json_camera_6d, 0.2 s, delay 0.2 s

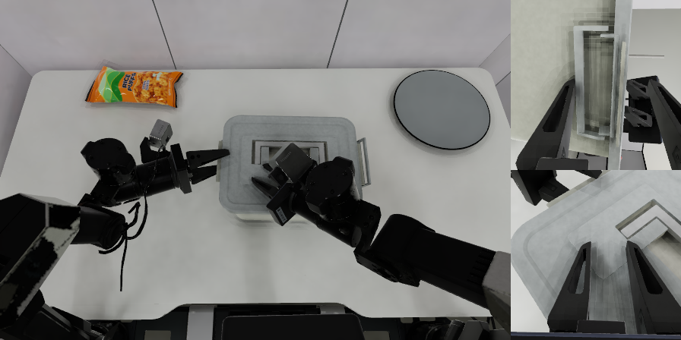R 15 9 555, -67 -36 65, 65 -70 29, 30. L -62 -18 586, 94 -26 22, 10 -41 -91, 62. Camera 673, 0 -38 -92
{"right": {"position": [0.015, 0.009, 0.555], "rotation": [-0.350, -0.621, -0.701, 0.653, -0.698, 0.293], "gripper": 0.030}, "left": {"position": [-0.062, -0.018, 0.586], "rotation": [-0.328, -0.873, 0.362, 0.096, -0.412, -0.906], "gripper": 0.062}}

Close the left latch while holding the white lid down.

{"right": {"position": [0.018, 0.011, 0.562], "rotation": [-0.358, -0.632, -0.687, 0.663, -0.690, 0.290], "gripper": 0.030}, "left": {"position": [-0.078, -0.023, 0.581], "rotation": [-0.347, -0.872, 0.346, 0.094, -0.400, -0.912], "gripper": 0.060}}
